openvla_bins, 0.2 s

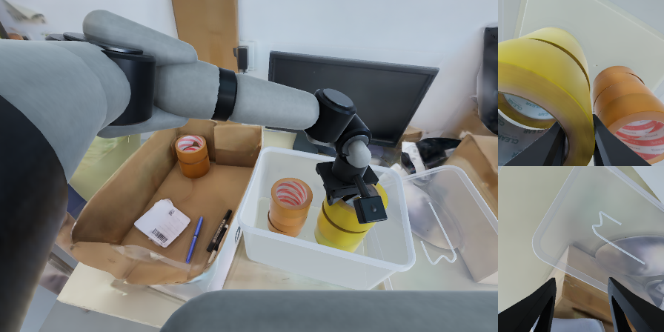R 451 91 379, 0 70 72, -46 -64 62, 44. L 189 74 539, 0 69 72, -99 13 -12, 21. Base. Camera 620, 0 -70 -72

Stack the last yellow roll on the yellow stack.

128 128 128 128 128 128 129 127 131 131 128 128 128 0 128 128 128
